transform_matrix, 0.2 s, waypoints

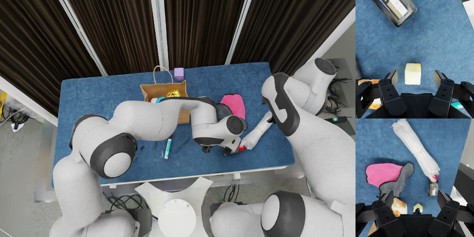R 411 -412 262, -1 18 -98, -99 -11 -1, 74. L 347 -180 76, 10 17 -98, -83 56 1, 62. Camera 54 -29 1165, 36 -1 -93, -6 -100 -1
right matrix: 0.110 -0.994 -0.010 0.411 -0.977 -0.110 0.180 -0.412 -0.180 -0.010 -0.984 0.262; gripper: 0.074
left matrix: -0.554 -0.826 0.100 0.347 -0.809 0.563 0.168 -0.180 -0.195 0.012 -0.981 0.076; gripper: 0.062

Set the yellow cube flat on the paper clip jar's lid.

right matrix: 0.115 -0.993 -0.018 0.406 -0.978 -0.116 0.171 -0.410 -0.172 -0.002 -0.985 0.261
left matrix: -0.553 -0.822 0.135 0.358 -0.797 0.570 0.200 -0.176 -0.241 0.003 -0.970 0.083
